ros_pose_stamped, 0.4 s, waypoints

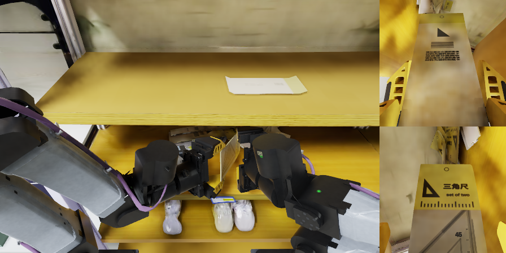R 231 -122 108, 90 20 -39, -39 -5 -92, 93. L 190 -62 119, 56 -80 -20, 39 5 92, 73. Camera -155 6 526, 76 1 -65, 0 -100 -1
right_pose: {position: {x: 0.2314, y: -0.1215, z: 0.1085}, orientation: {x: -0.641, y: 0.533, z: -0.340, w: 0.435}}
right_gripper: {position: 0.0930}
left_pose: {position: {x: 0.1898, y: -0.0621, z: 0.1191}, orientation: {x: 0.685, y: 0.358, z: 0.081, w: 0.629}}
left_gripper: {position: 0.0732}

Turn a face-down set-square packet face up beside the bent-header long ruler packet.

right_pose: {position: {x: 0.2303, y: -0.1141, z: 0.1041}, orientation: {x: -0.648, y: 0.528, z: -0.329, w: 0.439}}
left_pose: {position: {x: 0.1899, y: -0.0621, z: 0.1194}, orientation: {x: 0.685, y: 0.358, z: 0.081, w: 0.629}}
left_gripper: {position: 0.0671}
